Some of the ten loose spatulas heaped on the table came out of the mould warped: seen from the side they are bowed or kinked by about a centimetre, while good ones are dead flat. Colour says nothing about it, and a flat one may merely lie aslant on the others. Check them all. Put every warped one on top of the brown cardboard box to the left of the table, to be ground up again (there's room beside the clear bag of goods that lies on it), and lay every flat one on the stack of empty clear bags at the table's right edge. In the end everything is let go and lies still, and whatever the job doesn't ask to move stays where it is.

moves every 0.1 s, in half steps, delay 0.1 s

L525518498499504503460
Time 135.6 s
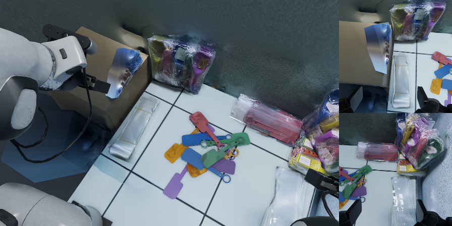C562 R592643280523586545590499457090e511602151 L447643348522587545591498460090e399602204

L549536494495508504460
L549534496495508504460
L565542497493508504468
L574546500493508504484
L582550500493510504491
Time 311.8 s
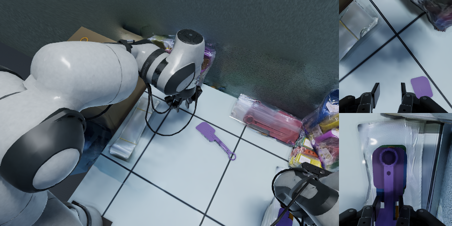C562 R607731279497600501592503461033e555577222 L515709360499600498591502542039e445582286

R497480503 L575556454504484499500
R494462502 L576556455504484499500
R492446501 L579556459504484499500
R489432498 L578554461504484499500
R485420494 L580554462504484499500
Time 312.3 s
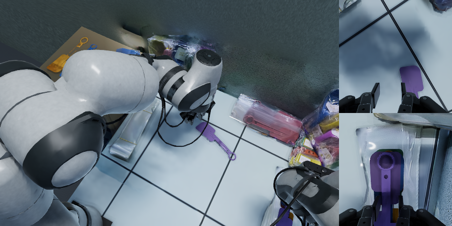C562 R608728281497600501592503462033e555577220 L528718352499600499585502552039e453585289

R484412491 L582556462501482497500
R483412487 L580554461501482497500
R484430484 L576552464503484497500
R485450482 L569548466504486499500
R489466480 L562540471504488499500
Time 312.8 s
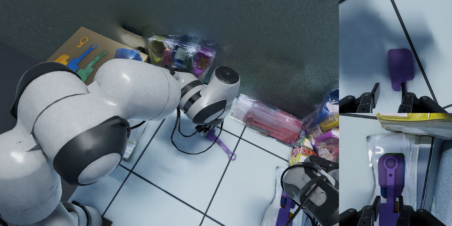C562 R608719282497600503592504462033e552575214 L539726346499600499580501561039e460590291

R489478479 L551534476504490499500
R489480479 L540526482503494497500
R489480479 L532522487
R490480482 L526518489
R492482488 L522516490
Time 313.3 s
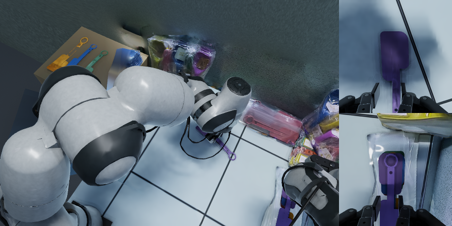C562 R607718280497600500592503461033e550575212 L546731342499600499577501564039e465594293

R492486490 L521514489
R494494494 L521514489
R497500497 L523514488
L521514489
R501504504 L516512492
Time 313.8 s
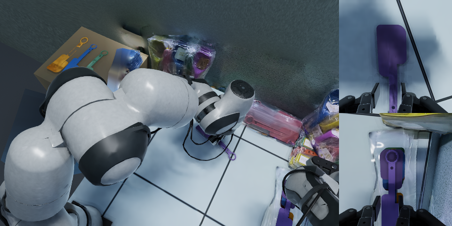C562 R606715279497600501592504461033e549575208 L549732341499600499577501564039e467595293

R504504505 L511510494
R504504505 L507506496
R504504505 L505504496
R504504505 L505504496
R504504505 L505504496
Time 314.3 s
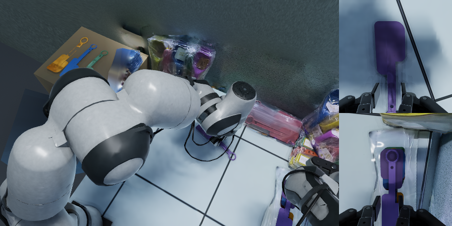C562 R606716279497600501592504461033e549575208 L550733341500600499577501564039e468596293

R504504505 L503504495
R504504505 L501504496
R504504505 L497504497
R504504505 L495502497
R504504505 L493500498
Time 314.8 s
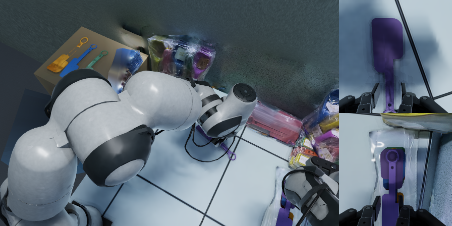C562 R606716279497600501592503461033e549575208 L551734340500600500577500564039e469596293

R505504503 L496498499
R505504503 L496496499
R505502503 L497496499
R503500503 L497496499
R503500501 L497496499
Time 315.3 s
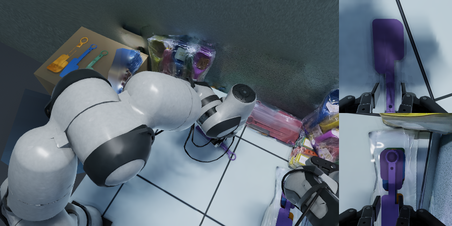C562 R606716279497600501592503461033e549575209 L551734340500600500577500564039e469596293

L497496499
L497496499
L497496499
L497496499
L499496498
L499496498
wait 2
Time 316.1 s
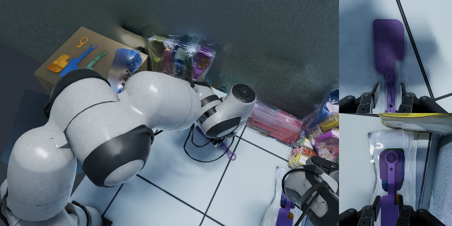C562 R606716279497600501592503461033e549575209 L551734340500600500577500564039e468596293

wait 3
L498510501
L497518503498498501500
L497524503
L499528504
L504528505
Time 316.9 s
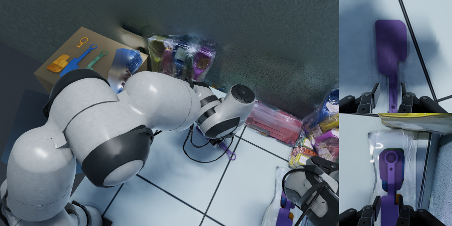C562 R607716279497600501592503461033e549575209 L549735340500600500577500564039e468596293

L506528506
L506524506
L509520508
L509518508
L509516508
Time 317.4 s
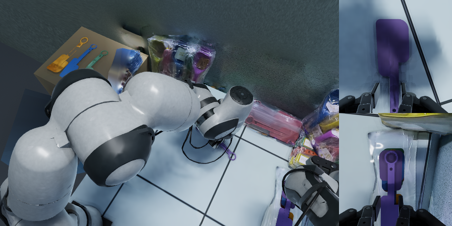C562 R607716279497600501592503461033e549575209 L549736340500600500577500564039e469597293

L509516508
L509514508
L508510506
L508506506
L508500504500500500461
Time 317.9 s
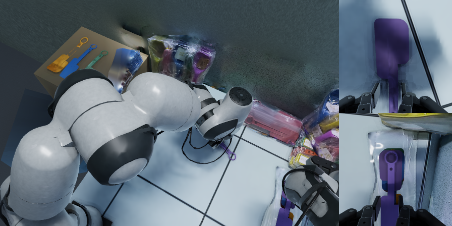C562 R607716279497600501592503461033e549575209 L550738340500600500577500564038e470598294

L505498503500500500461
L503496501500500500464
L499496498500500500481
L497498497500500500485
L497498497501500502485
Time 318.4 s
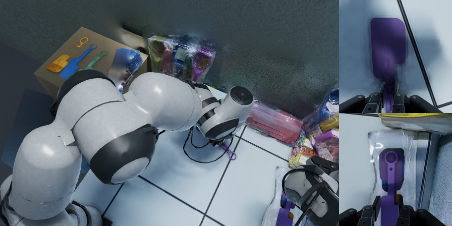C562 R607716279497600501592503461033e549575209 L551738341500600500576500565015e470598294

L497498497501500502485
L497498497
L497498497
L495498497
L495498497
L496488499
L496478501
L496444501
L496410501
L496382501
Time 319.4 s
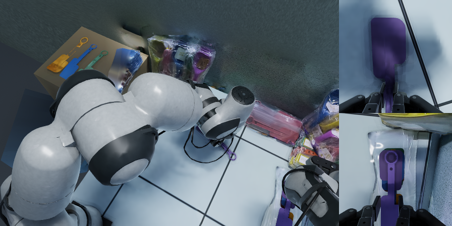C562 R606716279497600501592503461033e549575209 L551733341499600500576501565015e468595292

L496366499
L496372495
L496386493
L497428491
L501462489
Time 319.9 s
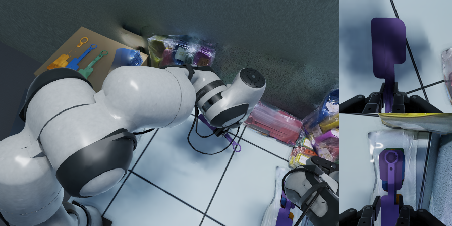C562 R606716279497600501592503461033e549575209 L550713342498600502576500565015e462589287

L502490489
L502502489495500497490
L502504489495500497490
L503504491495500497490
L503504491
L502504493
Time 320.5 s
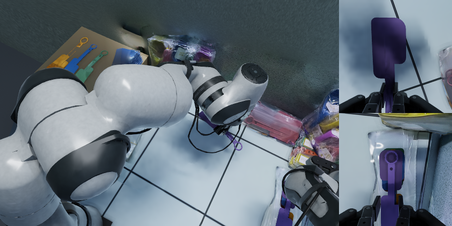C562 R606716279497600501592503461033e549575209 L550711341499600501576500565016e460588286

L503502495
hold
hold
hold
hold
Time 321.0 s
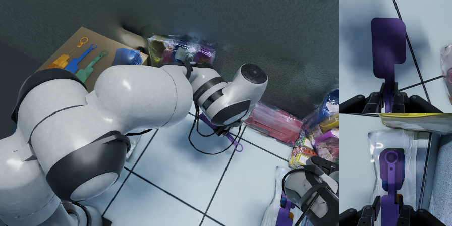C562 R606716279497600501592503461033e549575209 L550712340499600500576500565016e460588286

hold
L476488517499508498490
L453474529499514498490
L451474529499514498490
L436460530502516499490
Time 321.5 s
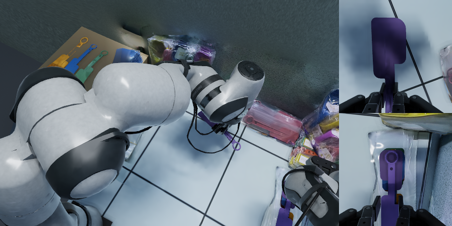C562 R606716279497600501592503461033e549575209 L546711345500600499580500560016e458587286

L427452527502518499490
L419444527502522499490
L411442530502522499490
L405440532502524499490
L405442532502522499490
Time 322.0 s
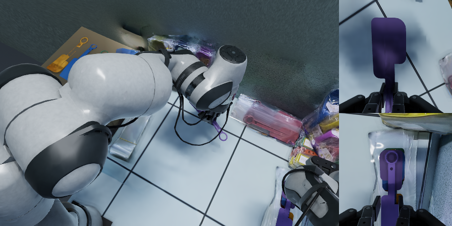C562 R606716279497600501592503461033e549575209 L535704352501600500587499549016e451583285

L407444531500524500490
L408446533500524500490
L410446533502524499490
L412446534502522499490
L412446532502522499490
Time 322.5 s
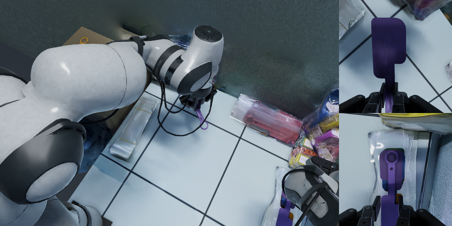C562 R606716279497600501592503461033e549575209 L520696360501600500594499534016e443580282

L411446530502522499490
L412446532502524499490
L412448532501524497490
L413448531499524498490
L413448531499522498490
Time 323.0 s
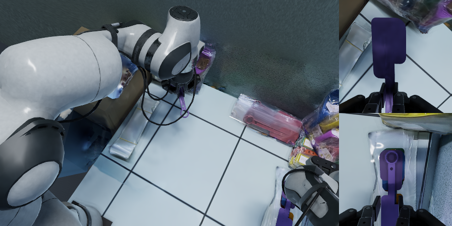C562 R606716279497600501592503461033e549575209 L504687369502600500599498517016e437577278

L414448533500522500490
L417446534502522499490
L417450536502524499490
L416452539502524499490
L415454541500524500490
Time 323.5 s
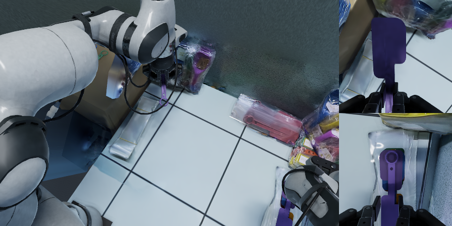C562 R606716279497600501592503461033e549575209 L490681376503600500600497502016e432576277

L413462544500524500490
L413470548500522500490
L415476548502522499490
L413482548500522500490
L413486548500524500490
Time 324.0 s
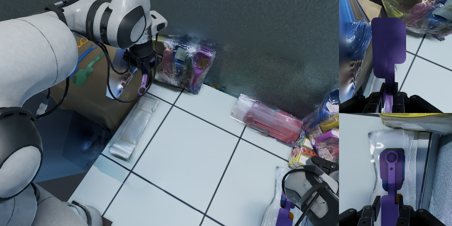C562 R606716279497600501592503461033e549575209 L474678384504600500599496486016e429576277

L415488550500524500490
L417492553500524500490
L418494557500522500490
L419496559498522501490
L417498562498522501490
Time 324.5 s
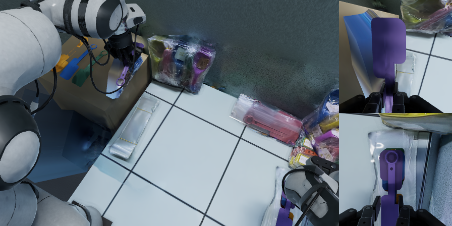C562 R606716279497600501592503461033e549575209 L458676392505600500595496470016e428577279

L415498562498522501490
L415498562498522501490
L415496562498520501490
L415496562498518501490
L415494562498516501490
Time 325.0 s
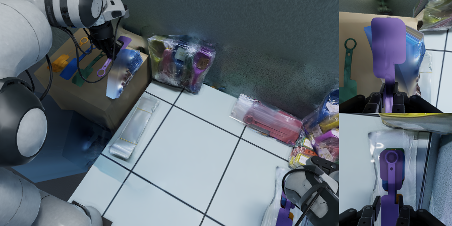C562 R606716279497600501592503461033e549575209 L442677401506600500590495457016e427578286

L415502562498510501490
L415508562
L417514560
L424532557
L429548553
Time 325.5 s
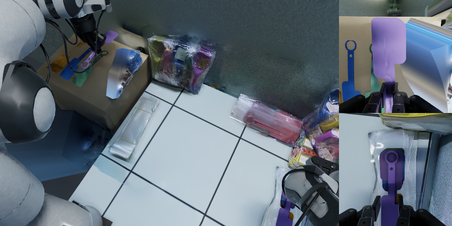C562 R606716279497600501592503461033e549575209 L427679410506600499588494452016e427582294

L444550546
L453560543
L459566541
L467564534
L474562530
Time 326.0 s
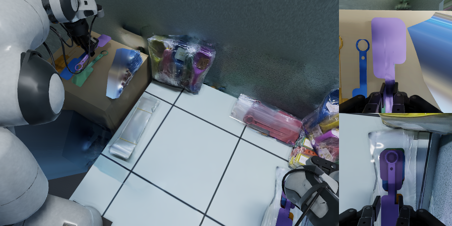C562 R606716279497600501592503461033e549575209 L419691415507600497588493452016e427586302

L482548523
L487534519
L491516516
L492504513
L494496513503498503518
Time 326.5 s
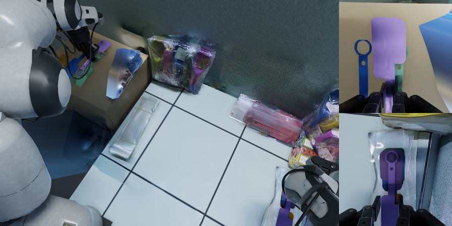C562 R606716279497600501592503461033e549575209 L417699416506600497588493452016e427589306

L494494513503498503518
L495496510503498503518
L494496508501498502508
L497498503
hold
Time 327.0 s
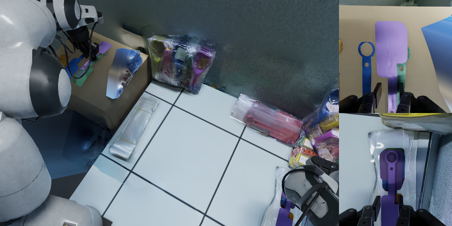C562 R606716279497600501592503461033e549575209 L416698418506600499588495453033e427589306

hold
hold
hold
hold
hold
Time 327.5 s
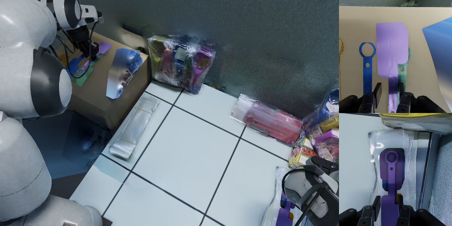C562 R606716279497600501592503461033e549575209 L416698418505600499588495452033e427589307

L499492498
L499482498
L499458498
L499438498
L499418496
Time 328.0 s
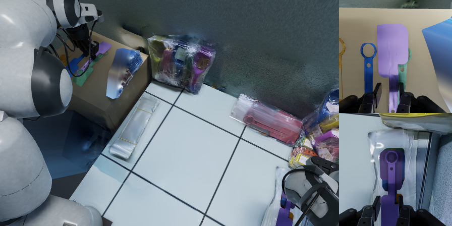C562 R606716279497600501592503461033e549575209 L416695419505600498588494453033e427589306

L499406492
L498406488
L496414487
L493440485
L493466485
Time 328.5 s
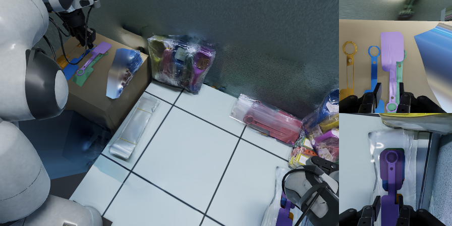C562 R606716279497600501592503461033e549575209 L417680419507600499588493453033e427587304

L493486485
L493494485
L493496485
L493496485
L496494487
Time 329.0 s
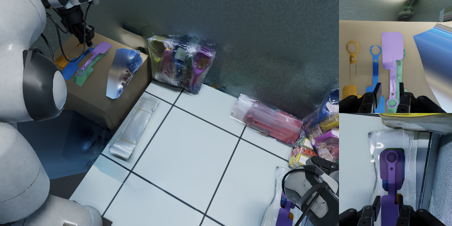C562 R606716279497600501592503461033e549575209 L416679419506600498588494453033e426586303

L498494488
L501494489
L503498491
L504500492
L503502497
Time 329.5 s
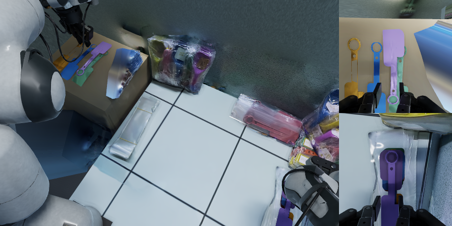C562 R606716279497600501592503461033e549575209 L416679417505600498588495453033e426586302

hold
L501502504
L500502506
L498502507
L498500507
